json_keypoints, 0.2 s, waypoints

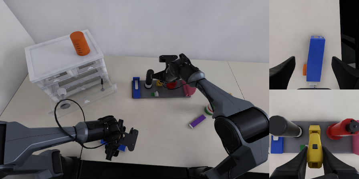R 425 -137 152, 41 4 -91, 9 -100 -1, 26. L 111 79 70, 0 -1 -100, -98 19 0, 72. Camera 3 -2 709, 53 3 -85, 7 -100 1
{"right": {"points": [376.2, -142.4, 261.2, 423.4, -114.6, 152.0, 427.3, -160.3, 151.7]}, "left": {"points": [111.3, 80.9, 189.8, 66.0, 88.1, 69.8, 155.8, 70.5, 69.7]}}

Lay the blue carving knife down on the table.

{"right": {"points": [376.3, -142.3, 261.2, 424.8, -127.3, 152.0, 426.5, -147.2, 151.9]}, "left": {"points": [109.3, 81.2, 183.9, 63.7, 91.8, 64.2, 153.8, 72.0, 63.7]}}
